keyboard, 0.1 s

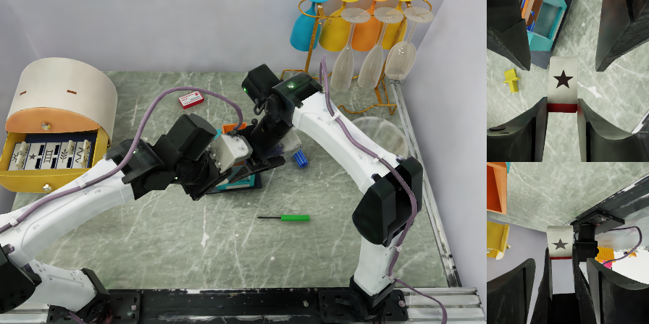R -4 731 428, -42 90 -12, 50 12 -86, 50. L -51 746 404, 48 77 41, 50 14 -85, 28. Camera 960, 3 85 52, 100 -3 0

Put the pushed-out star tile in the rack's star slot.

R> a1 f1 L> x28
